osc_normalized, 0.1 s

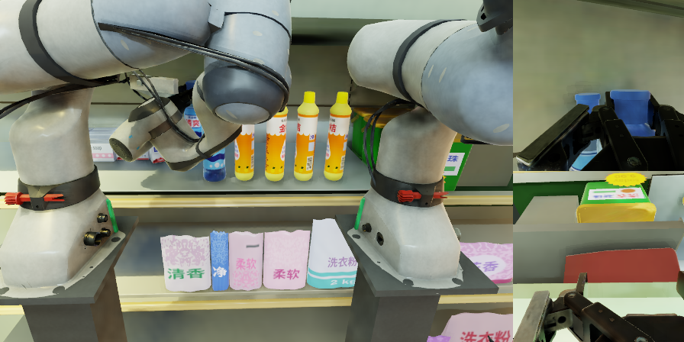R 141 -517 411, 50 -2 -86, 1 100 -1, 88. L 497 136 218, 87 -39 30, -40 -91 -2, 34. Camera -533 0 369, 92 -6 -38, -5 -100 2

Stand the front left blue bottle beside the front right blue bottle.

[0.000, 0.000, 0.000, 0.000, 0.000, 0.000, -1.00, -0.069, -0.010, 0.021, 0.005, -0.001, 0.040, 1.00]
